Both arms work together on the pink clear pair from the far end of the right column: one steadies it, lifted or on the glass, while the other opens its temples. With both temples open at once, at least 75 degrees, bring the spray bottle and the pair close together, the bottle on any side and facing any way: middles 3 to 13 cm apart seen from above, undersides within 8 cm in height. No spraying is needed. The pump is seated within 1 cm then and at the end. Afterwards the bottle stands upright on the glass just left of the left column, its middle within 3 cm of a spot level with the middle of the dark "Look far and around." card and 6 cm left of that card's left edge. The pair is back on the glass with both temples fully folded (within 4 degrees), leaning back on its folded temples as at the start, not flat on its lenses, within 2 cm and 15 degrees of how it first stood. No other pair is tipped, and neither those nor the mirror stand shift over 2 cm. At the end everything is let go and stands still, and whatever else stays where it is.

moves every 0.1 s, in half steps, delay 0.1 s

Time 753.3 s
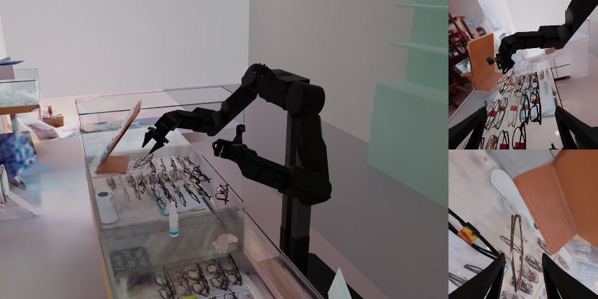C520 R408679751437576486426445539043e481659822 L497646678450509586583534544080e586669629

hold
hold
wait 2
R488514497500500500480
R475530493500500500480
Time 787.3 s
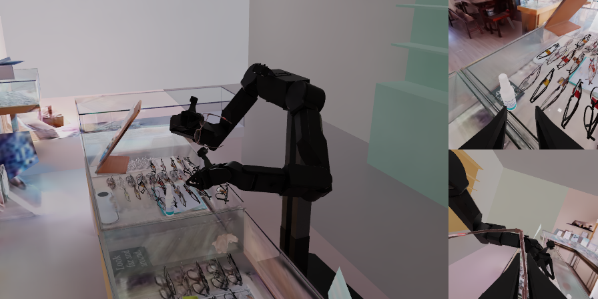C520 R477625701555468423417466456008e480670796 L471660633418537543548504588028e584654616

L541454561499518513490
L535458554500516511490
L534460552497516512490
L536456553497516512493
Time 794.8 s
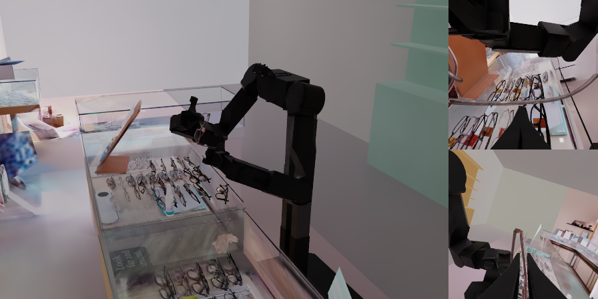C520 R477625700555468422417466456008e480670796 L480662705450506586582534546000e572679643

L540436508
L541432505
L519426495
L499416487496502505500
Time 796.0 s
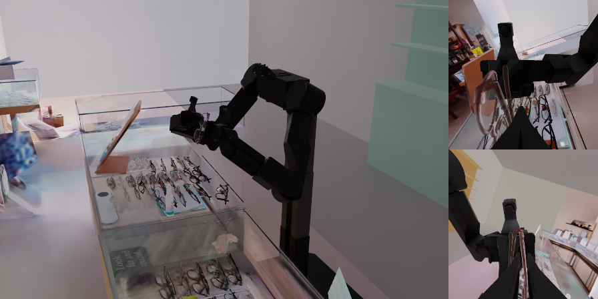C520 R477625700554468422417466456008e480670796 L480634703452506587583536543000e562668630

L525524487
L522516479
L519510471
L519514465
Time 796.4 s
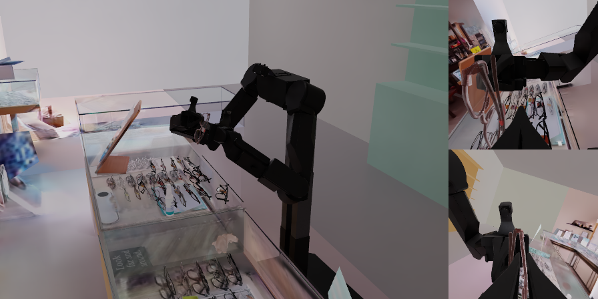C520 R477625701555468422417466456008e480670796 L485636700452506587583535544000e567668629

L517514470
L512510477
L511508479
L511510481
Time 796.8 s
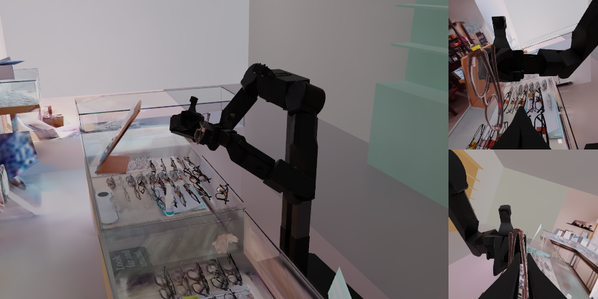C520 R477625701555468422417466456008e480670796 L488638697451506587583535544000e572668628

L511508479
L511508481
L510508482
L507506488
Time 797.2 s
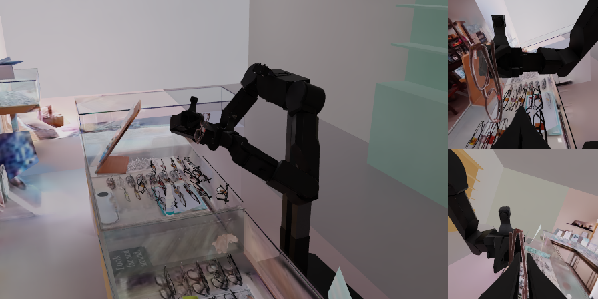C520 R477625701555468422417466456008e480670796 L490639695451506587583535544000e575667627

L504504491
L502502490
L502504490
L502502490
L500504489
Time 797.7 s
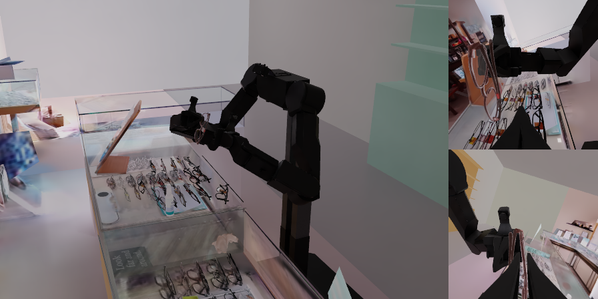C520 R477625701555468422417466456008e480670796 L490639695451506587583535544000e575667627

L501502494
hold
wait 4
R482512516512512503492 L512498477502484494500
R462526532523522503492 L524498454504470486500
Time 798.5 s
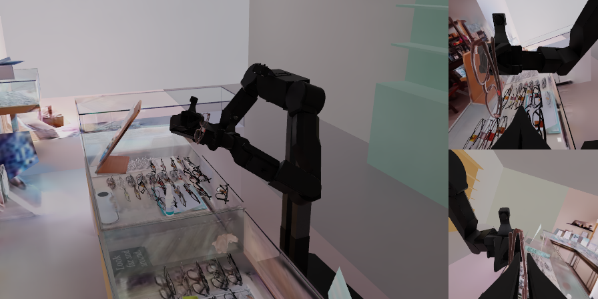C520 R477625700553469421416467457008e480669798 L490639693448506585581533547000e579667627

R459536550528526506492 L544502449501468483500
R464538548528526506492 L539496454499468487500
R471532546528524506492 L537494455501468487500
R467530547528524506492 L537498455501468487500
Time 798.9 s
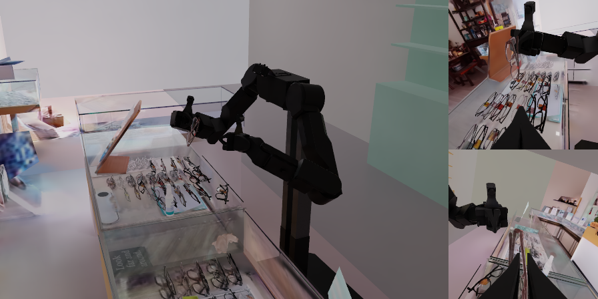C520 R465633709534489407408473470008e481664814 L496640679427513567568521570000e598663626

R465528546525524507492 L527506453501468487500
R464528543525524507492 L519512451502468486500
R466528544525526507492 L509518449504466486500
R462524549525526507492 L507522449502468486500
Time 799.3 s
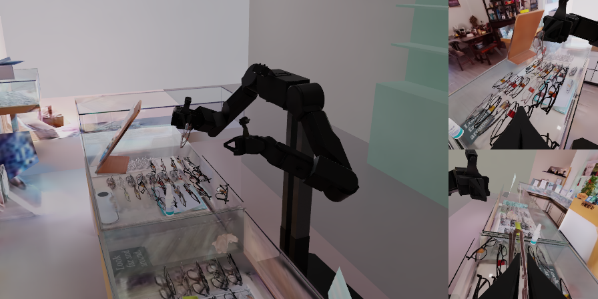C520 R456641717515510402405475483008e483659826 L500644667414521547550512586000e611661629

R464526548525526507492 L505524448502466486500
R461526546525526507492 L503522447503466488500
R463524545525526507492 L503522451506468487500
R461524546527526507492 L502524451504466486500
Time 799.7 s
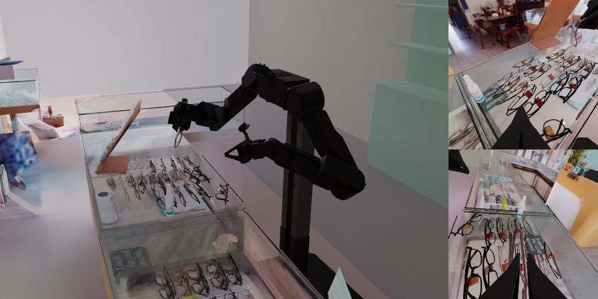C520 R447648726495529405403474497008e486654834 L500650655408532525528505596000e616662633

R462522547525524507492 L501522448503466488500
R459522545525526507492 L503522453506466487500
R459526545526526505492 L502524449504466486500
R464524543525526507492 L501520452505468489500
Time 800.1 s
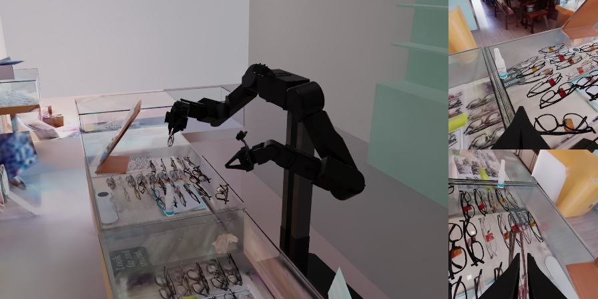C520 R438654734478545414405471509008e487650839 L501656644409541503505502600000e617665636

R462524543525526507492 L501520448503466488500e476532527
R464524539526524505492 L496522448506466487500e467534525
R457526529526526505492 L491504470505480498500
R455526518525524507492 L489494491
